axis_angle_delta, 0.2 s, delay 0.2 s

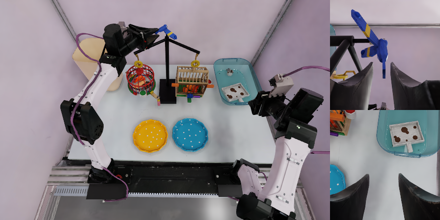R 253 -348 286, 90 14 -42, 15 -99 0, 42. L 514 71 430, 78 -63 2, -3 0 100, 24. Camera -123 9 849, 51 3 -86, 1 -100 -3

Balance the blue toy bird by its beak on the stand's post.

right position: 0.0 0.0 0.0; rotation: -0.06 -0.60 -0.80 0.1; gripper: 4.3
left position: -2.1 1.3 0.4; rotation: -0.99 -0.11 0.05 0.4; gripper: 2.5
